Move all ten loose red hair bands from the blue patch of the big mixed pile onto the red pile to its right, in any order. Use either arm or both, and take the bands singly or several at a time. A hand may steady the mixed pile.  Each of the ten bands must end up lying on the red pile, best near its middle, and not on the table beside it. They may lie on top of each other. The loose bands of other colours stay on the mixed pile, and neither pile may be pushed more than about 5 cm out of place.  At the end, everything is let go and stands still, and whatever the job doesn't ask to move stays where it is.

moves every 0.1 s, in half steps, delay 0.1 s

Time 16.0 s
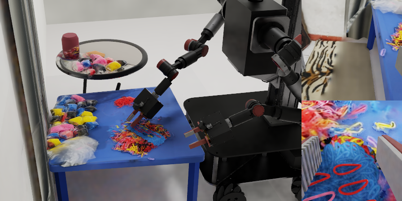C530 R478770667433567468456500590041e566713752 L538744596409537483481499598070e676731621

R503514496498500500493
R502516498
R500514500
R500510500
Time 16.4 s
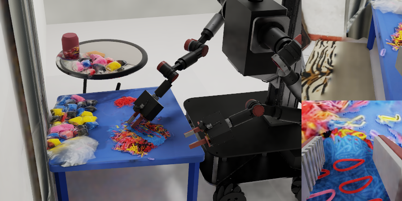C530 R478773667433567467456501590036e566713752 L538744596409537483481499598070e676731621

R502508500
R506506501500482500493
R510504502500464500493
R505504505498480498485
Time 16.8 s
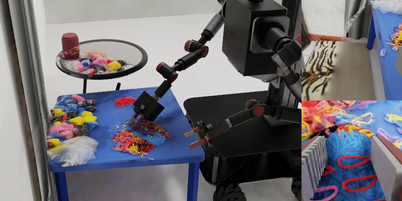C530 R479773666438566458443499582031e567715754 L538744596409537483481499598070e676731621

R501504506498498498487
R500502502500500500493
hold
hold
